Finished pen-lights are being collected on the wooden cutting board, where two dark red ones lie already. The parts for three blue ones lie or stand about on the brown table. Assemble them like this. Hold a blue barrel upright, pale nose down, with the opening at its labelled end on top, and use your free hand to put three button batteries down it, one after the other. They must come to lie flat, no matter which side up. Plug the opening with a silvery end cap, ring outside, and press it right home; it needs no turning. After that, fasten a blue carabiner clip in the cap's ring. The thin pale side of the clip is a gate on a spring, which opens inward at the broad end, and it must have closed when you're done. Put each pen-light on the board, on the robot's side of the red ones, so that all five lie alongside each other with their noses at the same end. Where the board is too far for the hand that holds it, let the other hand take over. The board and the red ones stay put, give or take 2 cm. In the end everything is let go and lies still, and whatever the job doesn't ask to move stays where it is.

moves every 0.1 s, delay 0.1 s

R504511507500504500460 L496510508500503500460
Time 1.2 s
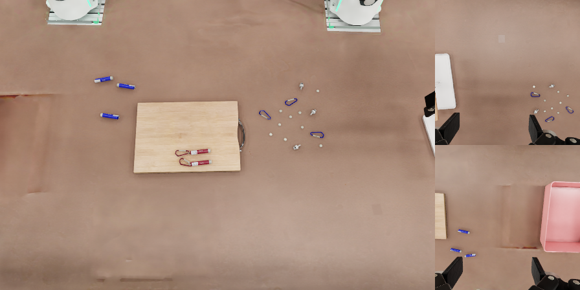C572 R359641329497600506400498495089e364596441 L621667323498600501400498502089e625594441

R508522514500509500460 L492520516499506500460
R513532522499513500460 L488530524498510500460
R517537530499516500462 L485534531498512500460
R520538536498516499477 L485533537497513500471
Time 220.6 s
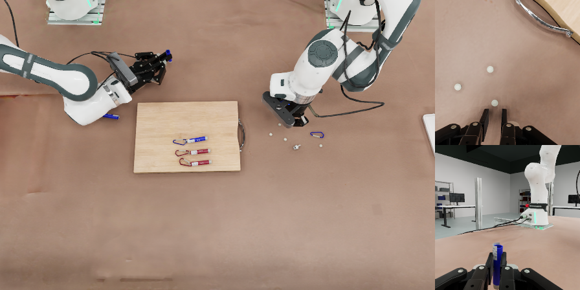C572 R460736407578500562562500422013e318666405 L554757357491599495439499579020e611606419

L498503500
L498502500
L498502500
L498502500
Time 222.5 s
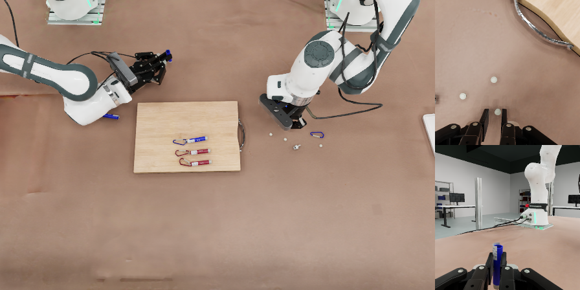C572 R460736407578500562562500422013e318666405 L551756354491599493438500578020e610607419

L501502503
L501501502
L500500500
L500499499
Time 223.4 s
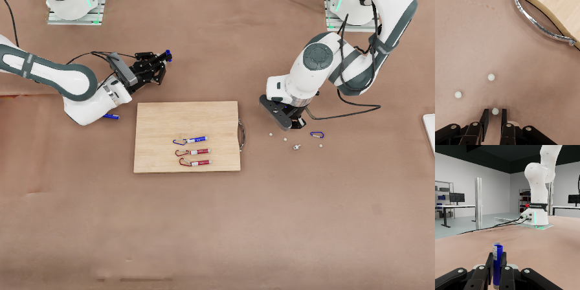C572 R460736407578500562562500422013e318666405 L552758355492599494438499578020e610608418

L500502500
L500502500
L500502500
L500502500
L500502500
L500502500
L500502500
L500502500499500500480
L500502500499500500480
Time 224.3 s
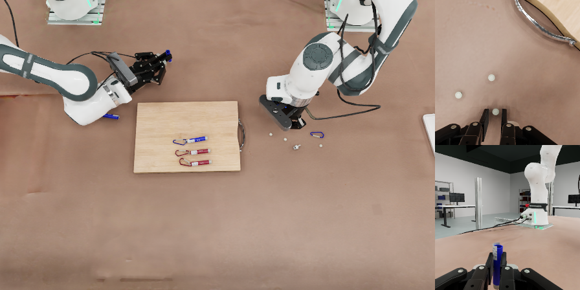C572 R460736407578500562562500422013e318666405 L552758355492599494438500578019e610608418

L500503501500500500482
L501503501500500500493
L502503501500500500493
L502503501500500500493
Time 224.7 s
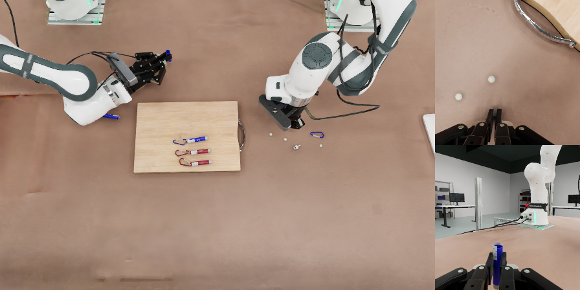C572 R460736407578500562562500422013e318666405 L551758355492599493438500578007e609608418

L502503502
L502503502
L502503502
L502503502
L502490502
L502477502
L495460506501499500493
L489444510502499499493
L479443518
L473448525501501497493
L468458530501502497493
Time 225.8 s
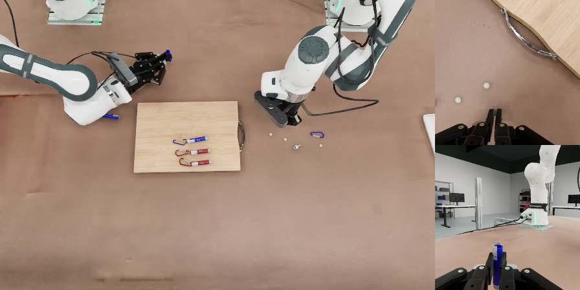C572 R460736407578500562562500422013e318666405 L547751355492599494437499577007e610605421

L477471526
L475475526
L474476526503499498493
L469474528503498498493
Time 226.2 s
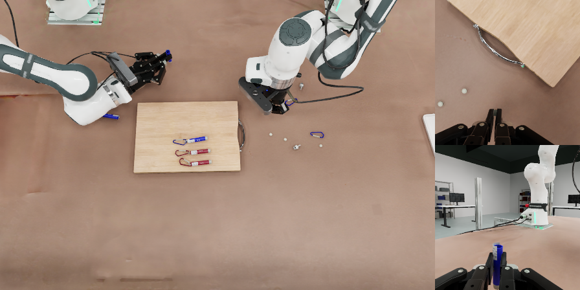C572 R460736407578500562562500422013e318666405 L536743362493600494439501579007e607603427

L475476523502498499493
L472475524502499499493
L471476526502499498493
L468474528503499498493
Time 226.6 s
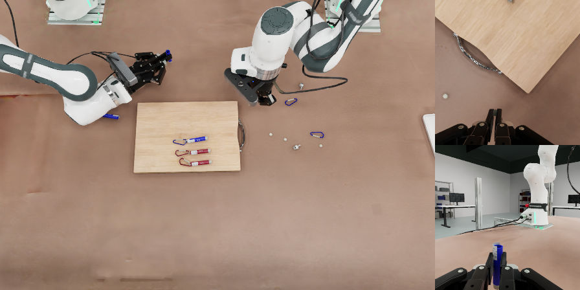C572 R460736407578500562562500422013e318666405 L527740367495600495438501579007e604603428

L474477524503499498493
L472477524503499499493
L470478525503499499493
L465478527503499499493
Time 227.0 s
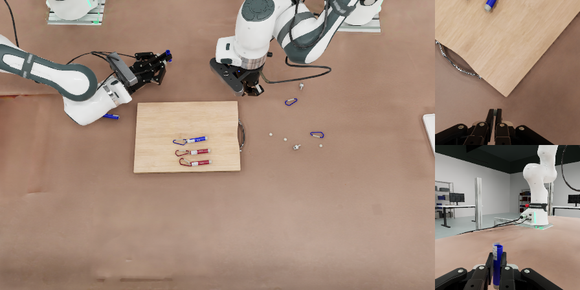C572 R460736407578500562562500422013e318666405 L518736373496600495438501579007e601603430

L471482524503499499493
L468482525504500499493
L466483525504500498493
L462482527504499498493
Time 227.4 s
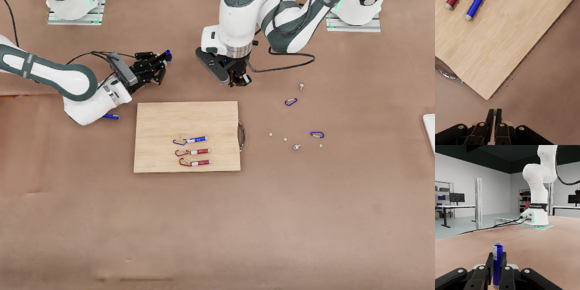C572 R460736407578500562562500422013e318666405 L509732379497600496438502578007e598603431

L469484522504499499493
L467484523504500499493
L466483523503500498493
L462481526503500498493
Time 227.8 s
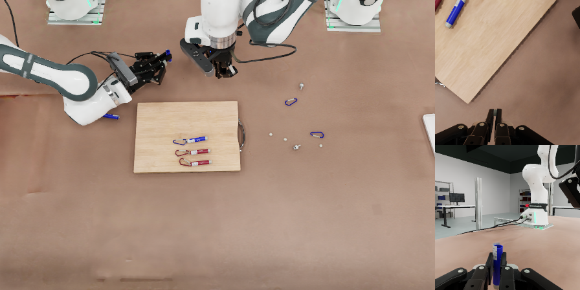C572 R460736407578500562562500422013e318666405 L500730385498600497437501578007e594605431

L469483522503500498493
L467482522503501498493
L466482521502501498493
L462481523
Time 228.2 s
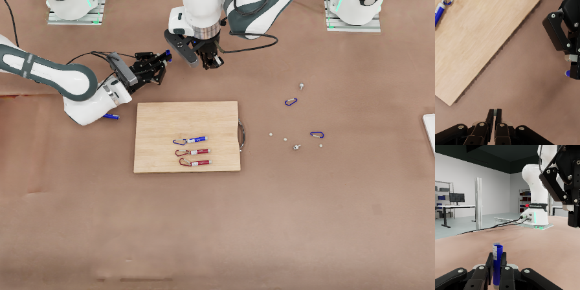C572 R460736407578500562562500422013e318666405 L490727391499600499437500578007e590608431

L469483519
L467485522502501498493
L465487523503500498493
L460488525503500498493
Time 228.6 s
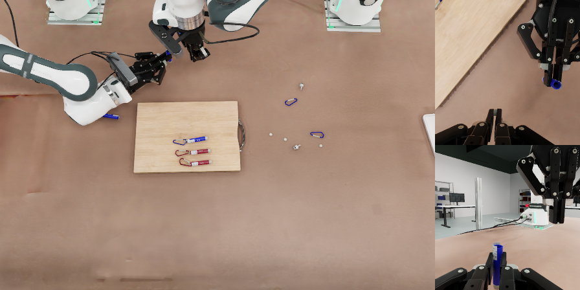C572 R460736407578500562562500422013e318666405 L481725396500600499437501578007e584611430

L468489520503501498493
L468492519
L470494517
L471494516
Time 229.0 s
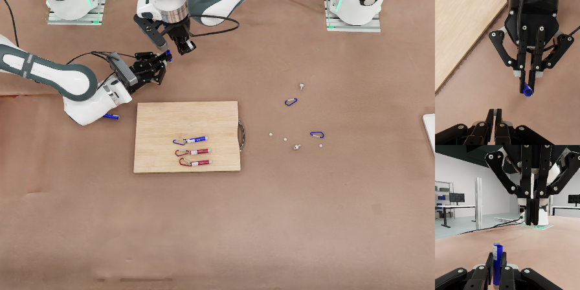C572 R460736407578500562562500422013e318666405 L472725402502600501437500578007e579616430

L474494515
L477492513502500499493
L483491509
L488492505
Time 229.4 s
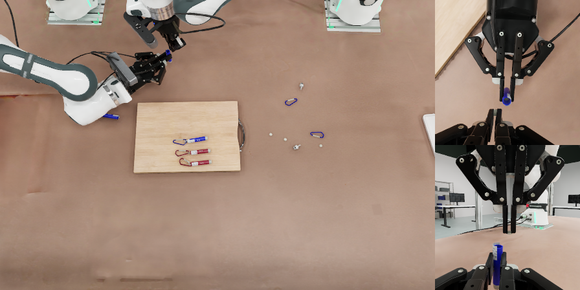C572 R460736407578500562562500422013e318666405 L465727406502600502437500578007e573621430

L493493503
L496495503
L497495503
L497493503
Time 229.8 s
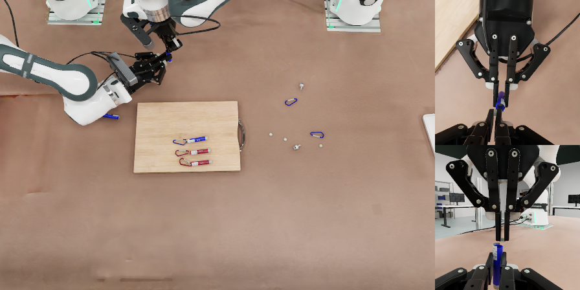C572 R460736407578500562562500422013e318666405 L462729407503600503437500578007e571624429

L496492503
L496492503
L497492503
L497491503
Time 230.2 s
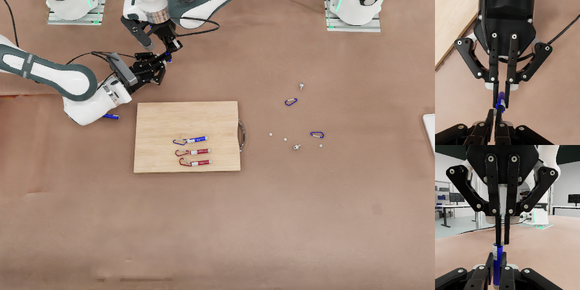C572 R460737407578500562562500422013e318666405 L462731407503600503437500578007e570625429

L497491503
L497491503
L497491503
L497491503
L497491503
L498492502
L500493502
L502495502
L502496502
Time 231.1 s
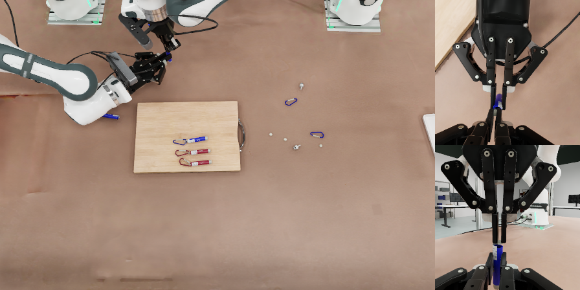C572 R460736408578500562562500422013e318666405 L461729407502600502437500578007e570625430

L502497502
L502498502
L502498502
L502499501
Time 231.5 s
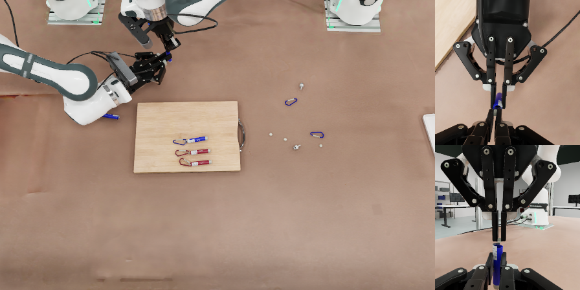C572 R460736408578500562562500422013e318666405 L461729408503600502437500578007e570625430

L502499500
L502499500
L502499500
L502499500
L502499501
L502499501
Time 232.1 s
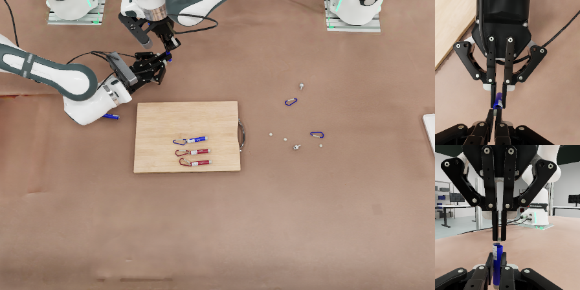C572 R460736408578500562562500422013e318666405 L461729408503600503437500578007e570625430

L502500501
L502500501
L502500501
L502500501
L502501501
L501503501
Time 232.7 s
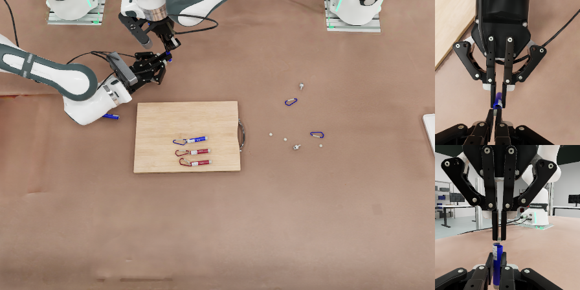C572 R460736408578500562562500422013e318666405 L461729408503600503437499578007e570625429

L501504501
L500505501
L499505500
L499505499
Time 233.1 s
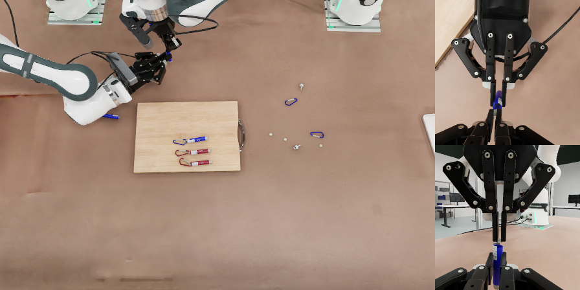C572 R460736407578500562562500422013e318666405 L462729408503600503438500578007e570625429

L498505499
L497505498
L495504498
L493504497
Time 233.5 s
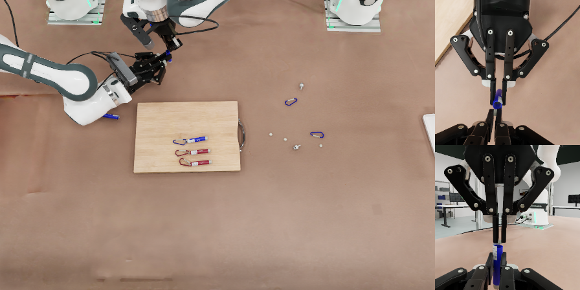C572 R460736407578500562562500422013e318666405 L462730409504600504438500578007e570625429

L492504496
L491504496
L491504496
L491504496
L491504496
L491504496
L491504496
L492504496
L493504497
L494504498
L495503500
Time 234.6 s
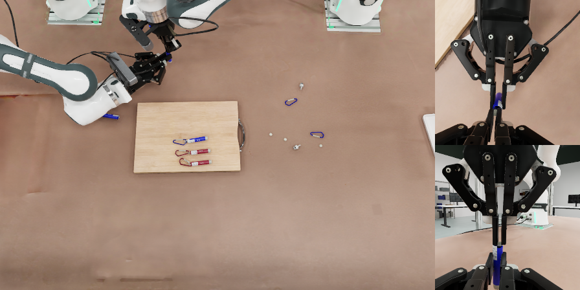C572 R460736407578500562562500422013e318666405 L461730408503600503437499578007e570626429

L498502500
hold
hold
hold
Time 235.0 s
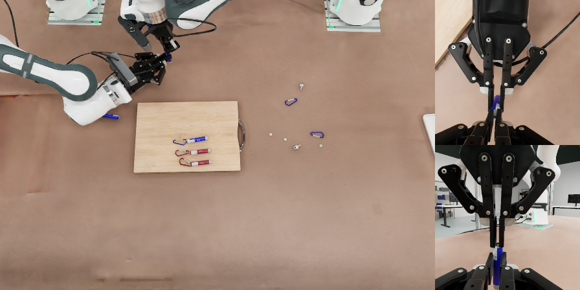C572 R460737407578500562562500422013e318666405 L460731407503600503437499578007e569627429

L502500501
L503499502
L503499502499501499514
L503499502499501499513
L503499502499501499513
L503498501
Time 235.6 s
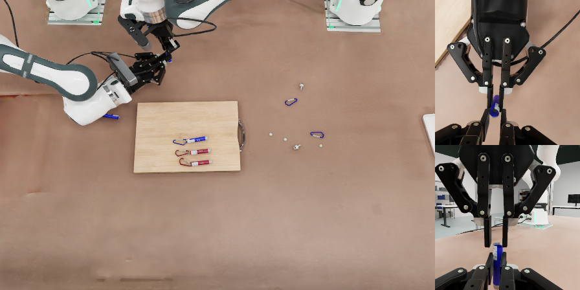C572 R460736407578500562562500422013e318666405 L460731408503600503437499578019e569627429

L504485499
L504472499
L505465498
L508461498
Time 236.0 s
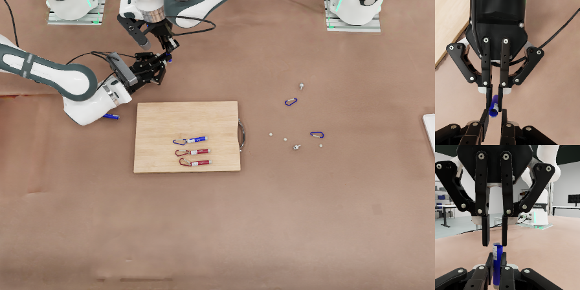C572 R460736407578500562562500422013e318666405 L460730408503600503438499578020e569627430

L519469494
L530479490
L542490485502497498508
L553498483504494497508
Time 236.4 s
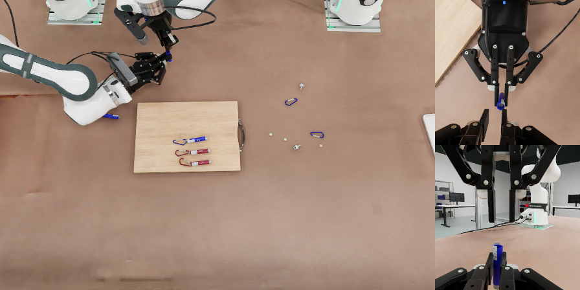C572 R460736407578500562562500422013e318666405 L461722404503600501438501578020e571624430

L558502484505491497508
L547500491504493499500
L547500496504493499500
L549501501503492499500
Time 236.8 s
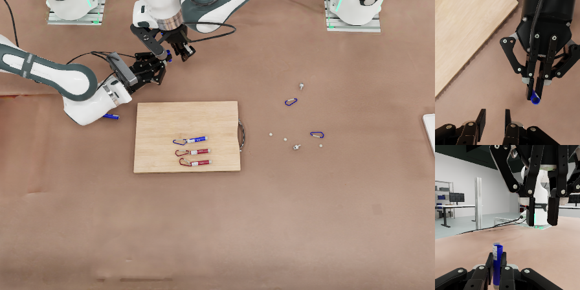C572 R460736407578500562562500422013e318666405 L473725397506600504433501574028e577619428

L554502502504491499500
L546500503503492499500
L550500502502492499500
L552501502502491499500
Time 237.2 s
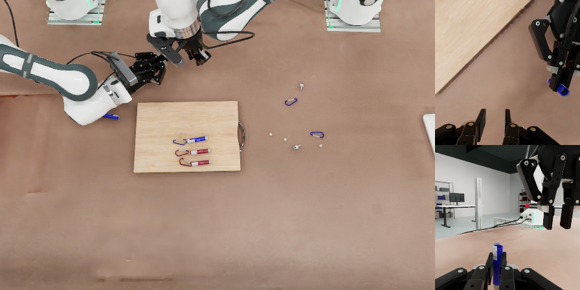C572 R460736407578500562562500422013e318666405 L484727395508599508428501570028e582615427

L556502502503490499500
L548501503502491499500
L550501501502491499500
L552501502502490499500
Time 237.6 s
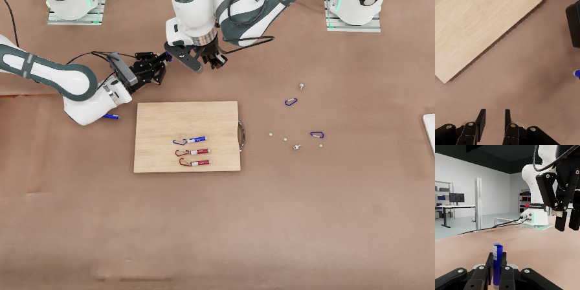C572 R460736407578500562562500422013e318666405 L494729394509599510424500565028e587611428

L556503501503489499500
L548501501502491499500
L550502500502491499500
L551502501502491499500
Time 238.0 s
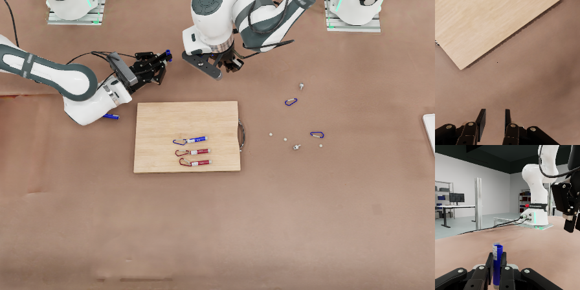C572 R460736407578500562562500422013e318666405 L506732392511598514419500558028e592608428

L556503501503490499500
L547501502502492500500
L549501501502492500500
L551502501502491500500
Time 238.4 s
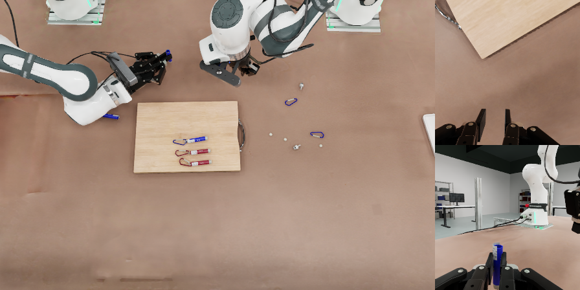C572 R460736407578500562562500422013e318666405 L518735391512598518415500553028e597605429

L555503501502490499500
L547501502501491500500
L548502502502491500500
L550502503502491500500
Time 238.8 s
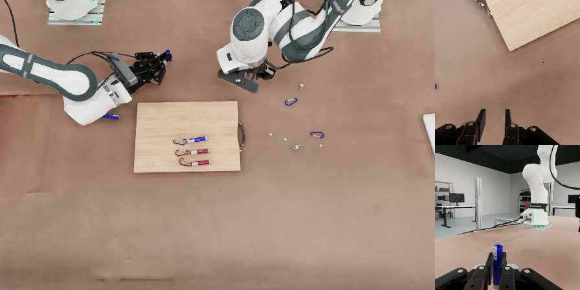C572 R460736407578500562562500422013e318666405 L529738389512597522411501546028e600603430

L555503502502490500500
L546501503501491500500
L547502503502491500500
L548502503502491500500
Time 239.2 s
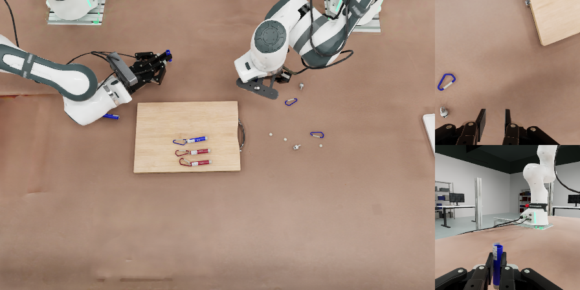C572 R460736407578500562562500422013e318666405 L541740387512596525408501540028e604602430

L553503502502490500500
L544502503501491500500
L546503503502490501500
L547503504502490501500
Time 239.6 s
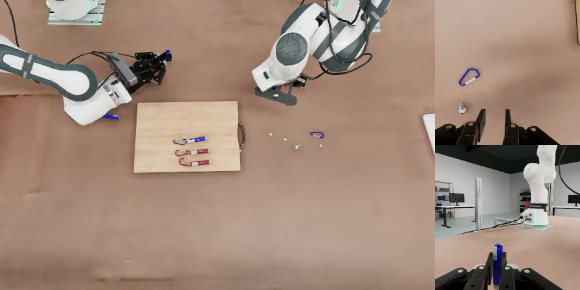C572 R460736407578500562562500422013e318666405 L552743385511595529406501533028e607601430

L551505504502489501500
L543503505502491500500
L536508506501492501500
L527511507500494501500
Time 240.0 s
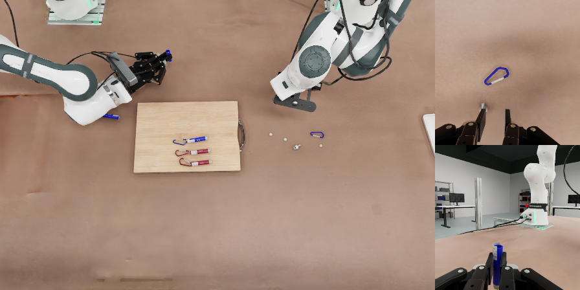C572 R460736407578500562562500422013e318666405 L564746383510594533404501526028e610600429

L520511508500495501500
L514514509500496501500
L510516508500497501500
L508517508500497501500
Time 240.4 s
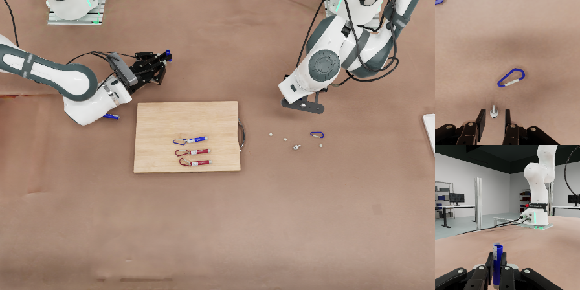C572 R460736407578500562562500422013e318666405 L568749383509594533403501524028e611601429

L507517507
L507516506
L507513506
L507511505
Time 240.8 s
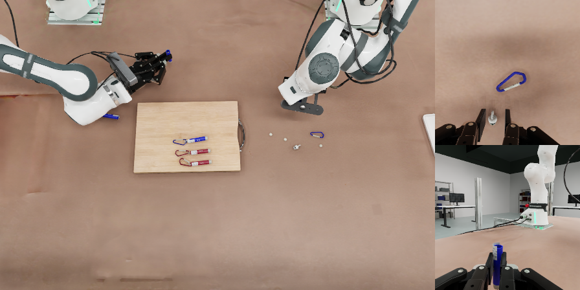C572 R460736407578500562562500422013e318666405 L568753384508594533403500523028e610602427

L507509505
L508508504
L508508504
L508507504
